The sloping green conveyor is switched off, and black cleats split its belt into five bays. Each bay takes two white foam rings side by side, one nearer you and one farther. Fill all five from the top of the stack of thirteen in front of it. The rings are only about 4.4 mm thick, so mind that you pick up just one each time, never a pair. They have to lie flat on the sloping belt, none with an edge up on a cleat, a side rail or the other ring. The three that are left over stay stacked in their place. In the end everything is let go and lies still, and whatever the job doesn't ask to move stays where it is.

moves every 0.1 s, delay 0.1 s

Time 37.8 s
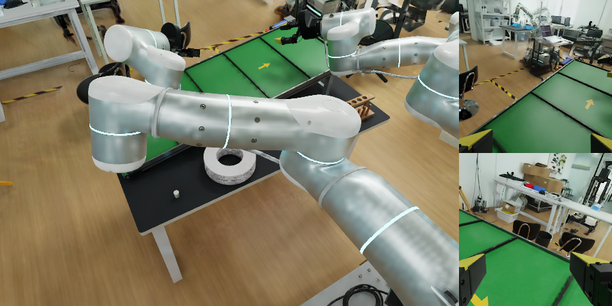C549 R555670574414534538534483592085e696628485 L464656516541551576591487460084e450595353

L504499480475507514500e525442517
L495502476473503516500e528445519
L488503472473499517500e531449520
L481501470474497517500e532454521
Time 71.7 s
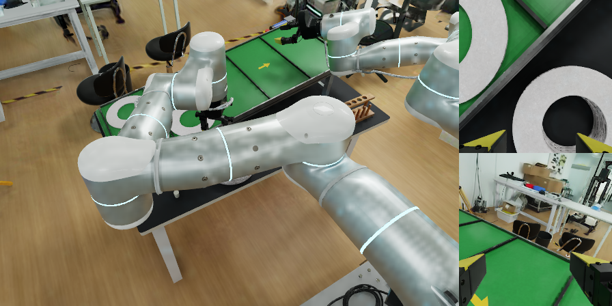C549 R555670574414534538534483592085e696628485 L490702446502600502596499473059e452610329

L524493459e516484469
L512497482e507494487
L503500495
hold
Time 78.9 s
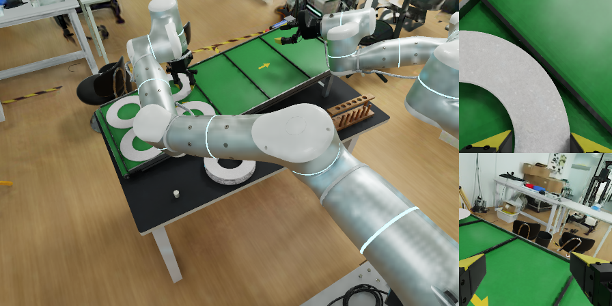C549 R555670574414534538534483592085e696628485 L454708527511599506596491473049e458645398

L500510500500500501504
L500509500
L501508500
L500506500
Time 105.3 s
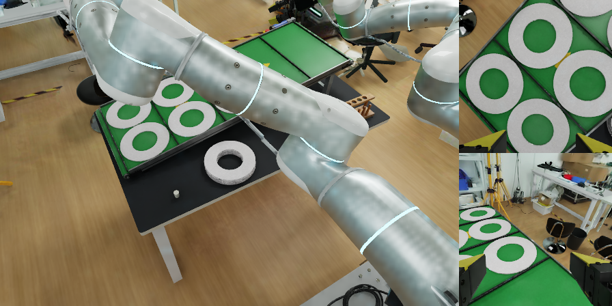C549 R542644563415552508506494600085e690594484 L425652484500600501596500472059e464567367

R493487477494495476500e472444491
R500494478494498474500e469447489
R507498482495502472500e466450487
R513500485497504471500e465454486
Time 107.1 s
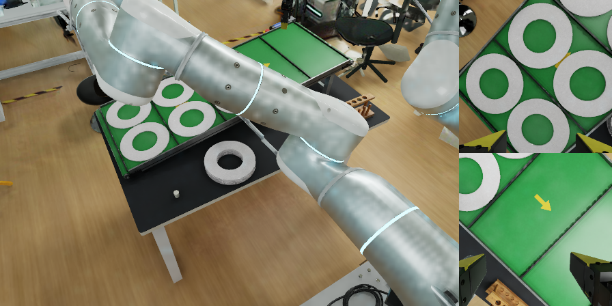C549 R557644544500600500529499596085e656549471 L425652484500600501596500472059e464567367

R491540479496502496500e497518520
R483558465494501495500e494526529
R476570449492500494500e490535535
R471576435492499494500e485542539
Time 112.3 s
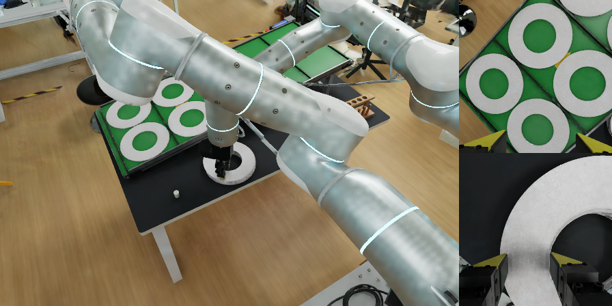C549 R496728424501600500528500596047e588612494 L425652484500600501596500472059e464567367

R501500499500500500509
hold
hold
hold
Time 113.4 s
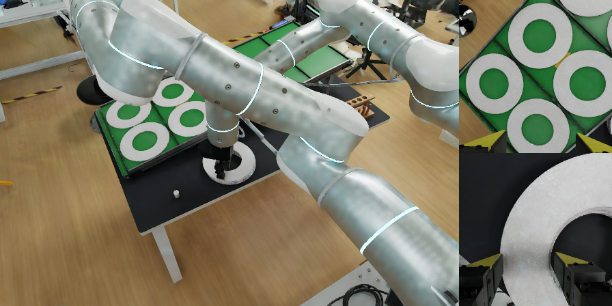C549 R496728423500600500528500596049e588612494 L425652484500600501596500472059e464567367

R501501502
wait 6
R500499501
R500498501
R500496500
R500495500
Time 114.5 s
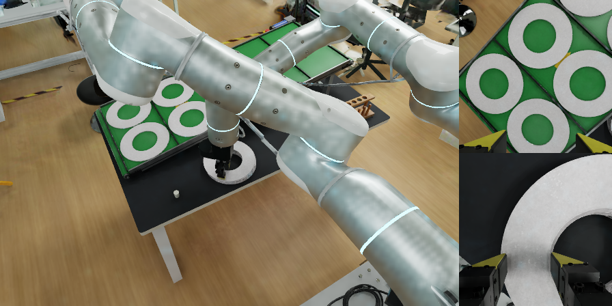C549 R496728424501600500528500596045e588612494 L425652484500600501596500472059e464567367

R498495498500500501519
R496495497500500501520
R495494495500500501511
R494494494
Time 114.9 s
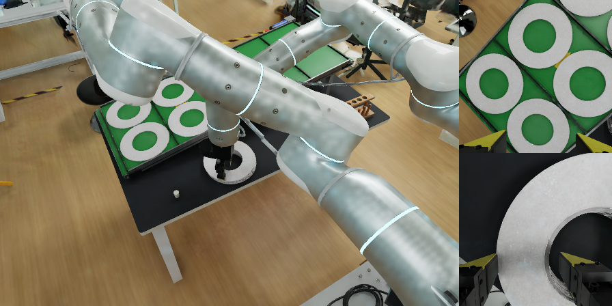C549 R496728424501600501528499596063e589612495 L425652484500600501596500472059e464567367

R494494495
R495495496
R495496497
R495496497
R496496497
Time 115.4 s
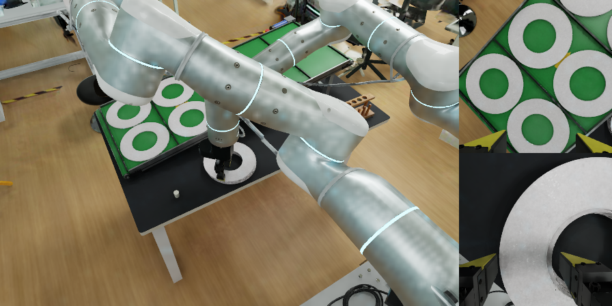C549 R496727423501600501528499596063e588612494 L425652484500600501596500472059e464567367

R497497498
R498498499
hold
hold
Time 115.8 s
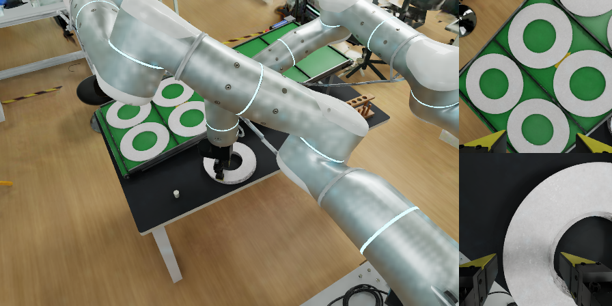C549 R495727423500600500528500596063e588612494 L425652484500600501596500472059e464567367

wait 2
R500502499
R501503499
R501505500
R502506501
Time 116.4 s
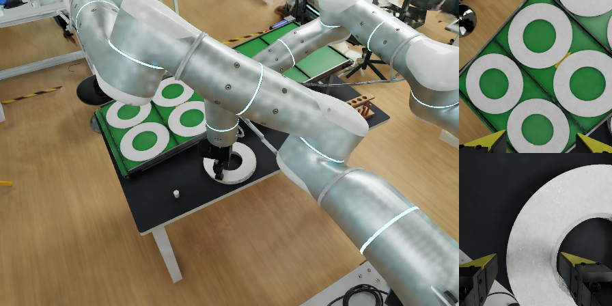C549 R495727422500600500528500596063e588612494 L425652484500600501596500472059e464567367

R503507501
R502505501
R502503501
R501502501
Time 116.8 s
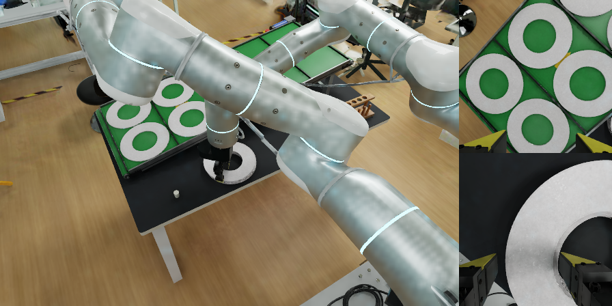C549 R495728422500600500528500596063e588613494 L425652484500600501596500472059e464567367

R502502501
R502502501
R501501502
R501501501
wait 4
R500500501500500500479
R500500501500500500479
R500500501500500500489
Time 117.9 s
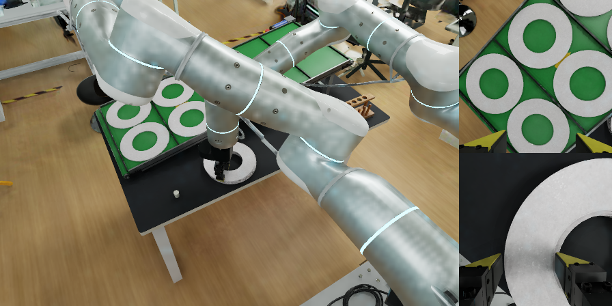C549 R495728422500600500528500596052e588613494 L425652484500600501596500472059e464567367

R500500500500500500494
R500500500500500500494
R500500500500500500494
R500500500500500500504
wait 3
R499478499e506496503
R499438499e517488508
R494421497e520486509
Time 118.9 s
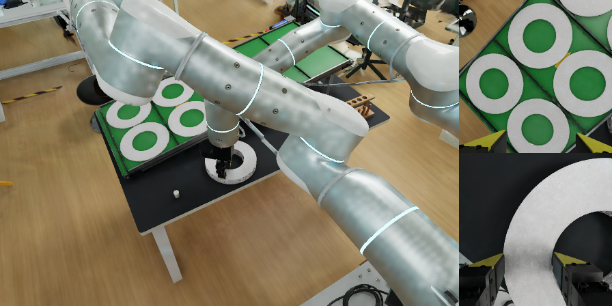C549 R497724424503600502528498596049e589612495 L425652484500600501596500472059e464567367

R489445496498500504500e513491506
R494481498
hold
R501500498
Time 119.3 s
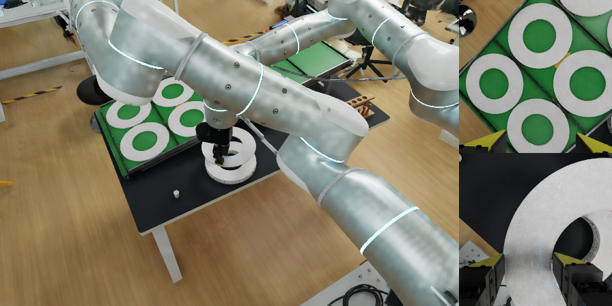C549 R495707423501600500529500596049e593609497 L425652484500600501596500472059e464567367

R500499498
R500499498
R500499498
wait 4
R500499506e504498501
R501496525502500500500e513494505
R504492552504500501500e528489510
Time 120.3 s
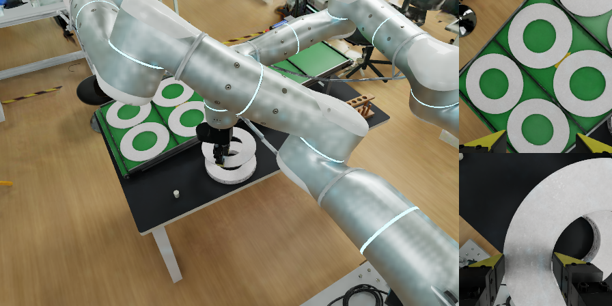C549 R496707424501600500527499596049e595608497 L425652484500600501596500472059e464567367

R509487579505500501500e544484514
R519485602506502500500e558480515
R531482619506503499500e570479514
R545479628506504498500e580479510
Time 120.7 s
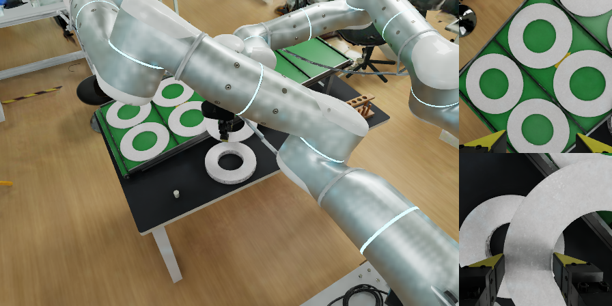C549 R500702454500600507523494597049e612602501 L425652484500600501596500472059e464567367

R560478632505505498500e588481504
R576479629504505497500e593484497
R592482622503506496500e595488489
R603486610501506497500e594492481
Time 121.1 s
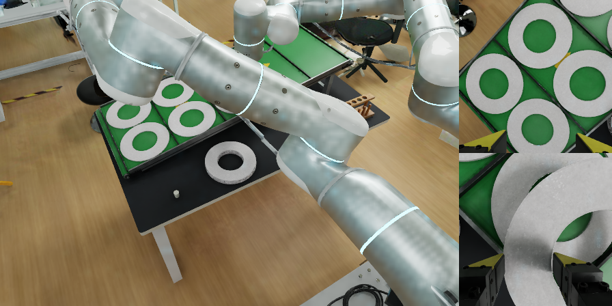C549 R524693502504599512522487597049e644596502 L425652484500600501596500472059e464567367

R610490595499506497500e591496474
R613495579498506497500e583500469
R608499562498505497500e574503466
R600502545497505498500e563504466
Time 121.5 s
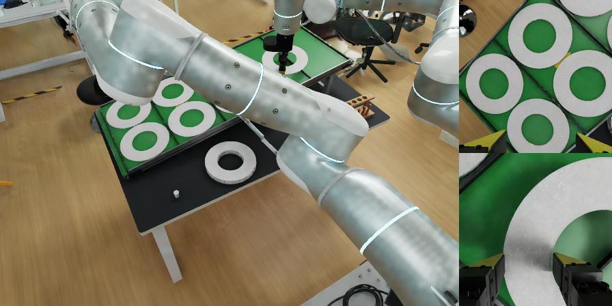C549 R564689536509599511522488597049e676595493 L425652484500600501596500472059e464567367

R584504531497505499500e551505469
R565504520497504499500e537504475
R540503511498503499500e522503484
R518502505e510501493
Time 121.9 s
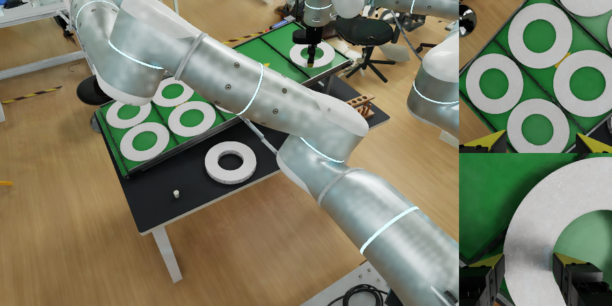C549 R593690547511599506525491596049e694596483 L425652484500600501596500472059e464567367

R506501501
R502501500
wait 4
R502505500
R502508500
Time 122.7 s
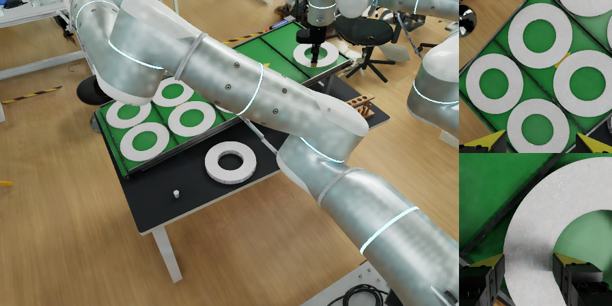C549 R596691547511599506527491596049e696597481 L425652484500600501596500472059e464567367

R503510499
R502509500
R502509500
R501507500
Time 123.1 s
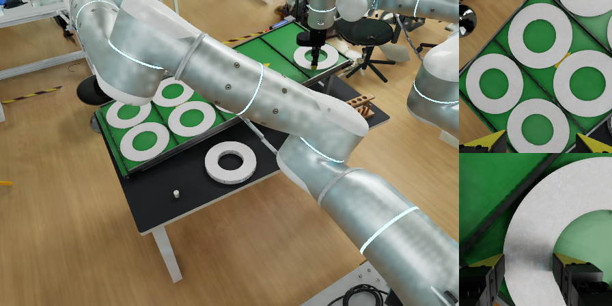C549 R596694547511599506527491596049e697598482 L425652484500600501596500472059e464567367

R500506500
R500504501
R500503501501500500514
R500501501501500500511
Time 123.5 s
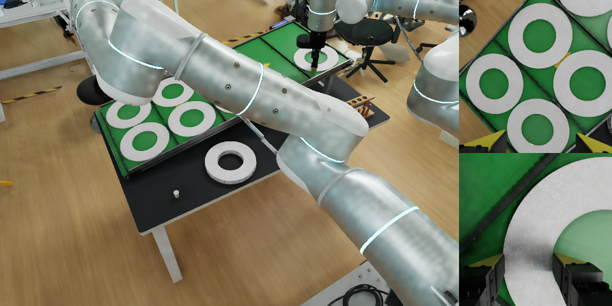C549 R597696547511599506527491596051e697599482 L425652484500600501596500472059e464567367

R500501499500500500506
hold
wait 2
R499494500
R499489500
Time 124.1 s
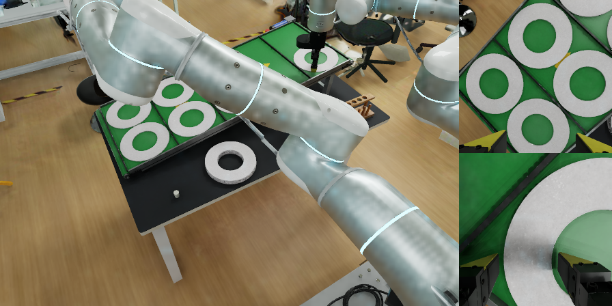C549 R597696547511599506527491596060e697599482 L425652484500600501596500472059e464567367

R497485500
R497484500
R498490500
R499495501
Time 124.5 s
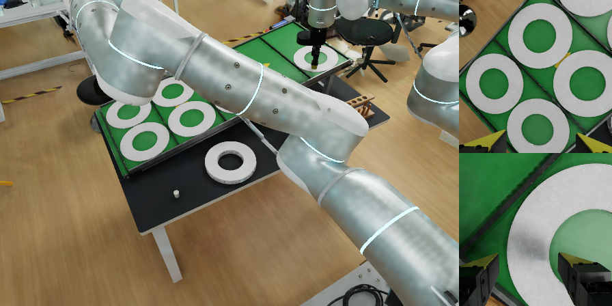C549 R596692547511599506527491596060e697597481 L425652484500600501596500472059e464567367

hold
hold
R493500497e497500502
R476503490e489502510
R452507477500499501500e476503520
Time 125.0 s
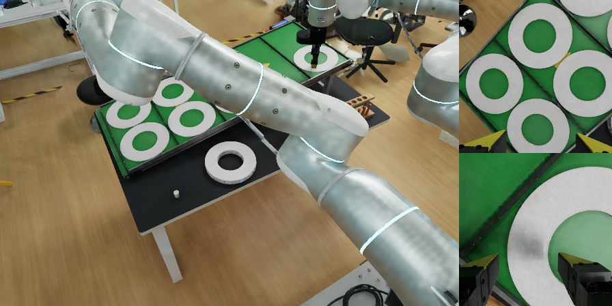C549 R595691546511599506528491596060e695597482 L425652484500600501596500472059e464567367

R428510462500498502500e462505528
R413513446500497502500e450507533
R402515431499496502500e439509536
R399515415499496503500e429510535
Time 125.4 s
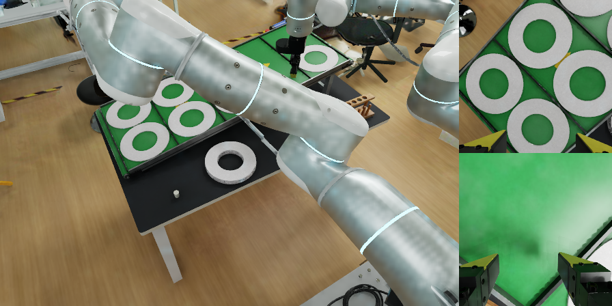C549 R568695531509599506531491595060e680599492 L425652484500600501596500472059e464567367

R401515401499495503500e422511531
R410514390498494503500e418513525
R419512383498495503500e416514518
R434510381498495503500e418513511
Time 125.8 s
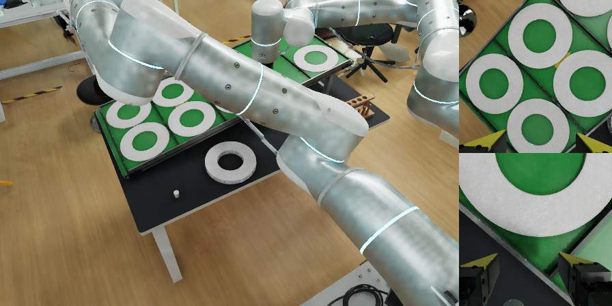C549 R532701494505600505532494595060e652603503 L425652484500600501596500472059e464567367

R448508384497495503500e423512504
R462506394497495502500e431511499
R474504411497496501500e442510496
R483501431498497501500e456508495
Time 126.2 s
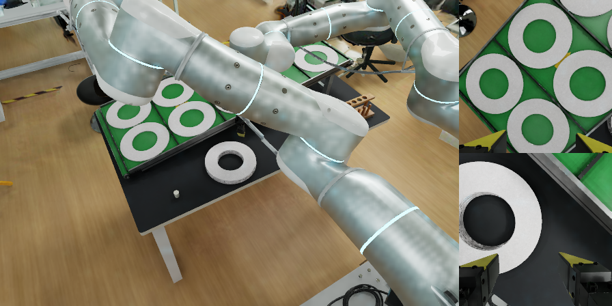C549 R514704452502600502531498595060e625607505 L425652484500600501596500472059e464567367

R490500458499497501500e474504496
R495500481e488502498
R498500496
hold
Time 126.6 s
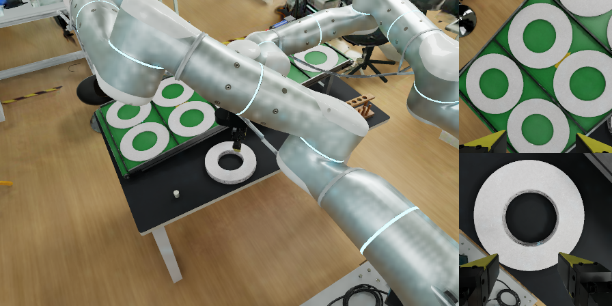C549 R510704438501600500528500596060e614609503 L425652484500600501596500472059e464567367

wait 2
R489513493e483500496
R468544474e447502485
R459574457e419510473
R472572458e429515473
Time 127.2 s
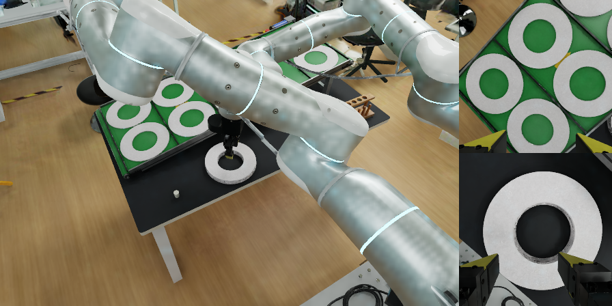C549 R501713432498600500530501596060e605609501 L425652484500600501596500472059e464567367

R490539477e464511485
R496510493
R497500500
hold
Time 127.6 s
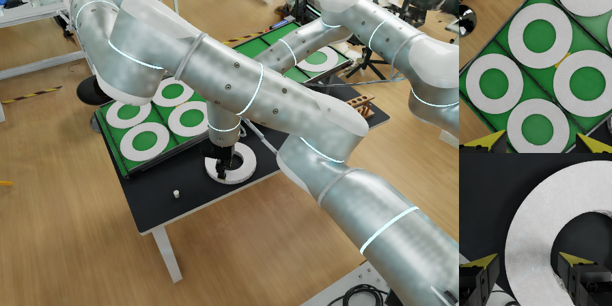C549 R497727424501600500528500596060e589613495 L425652484500600501596500472059e464567367

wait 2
R499502500
R499504500
R500505500
R501505501
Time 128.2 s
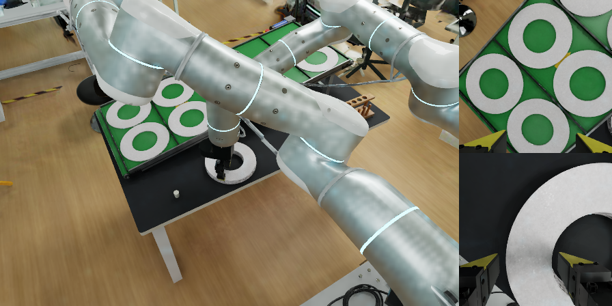C549 R496728424500600500528500596060e589613495 L425652484500600501596500472059e464567367

R501504501
R501503501
R501502500
hold
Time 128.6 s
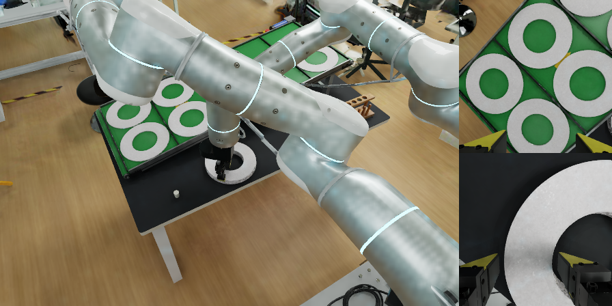C549 R496729424500600500528500596060e589613495 L425652484500600501596500472059e464567367

hold
hold
R500501500500500500483
R500500500500500500483
R500500500500500500491
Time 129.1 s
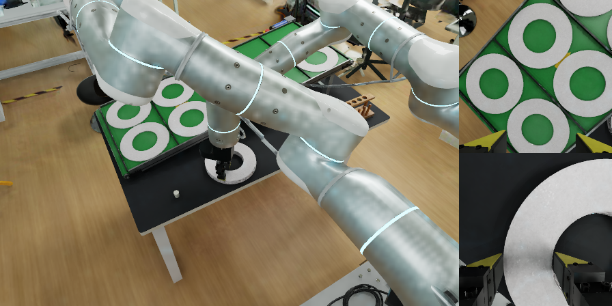C549 R496729424500600500528500596051e589613495 L425652484500600501596500472059e464567367

R500500500500500500493
R500500500500500500493
R500500500500500500493
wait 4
R499486500e504498502
R498455499e513494506
R495427498e521491510
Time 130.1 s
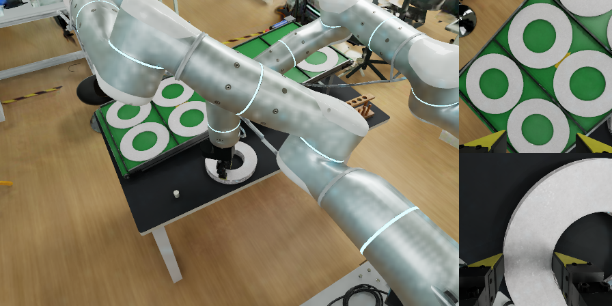C549 R498727425503600501528498596050e590613495 L425652484500600501596500472059e464567367

R492431497498500503490e520492509
R494463498498500503490e511496505
R499489499499500501504
R501499500
